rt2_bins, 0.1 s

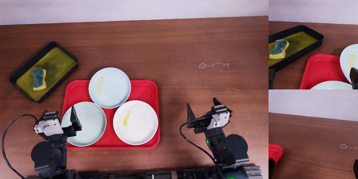R 248 -213 164, 98 15 -16, 16 -99 4, 91. L 247 285 149, 97 12 -21, 12 -99 0, 91. Camera 67 27 789, 37 -1 -93, -4 -100 0

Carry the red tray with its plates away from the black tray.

0 132 132 126 133 141 129 43 131 132 126 123 140 124 44
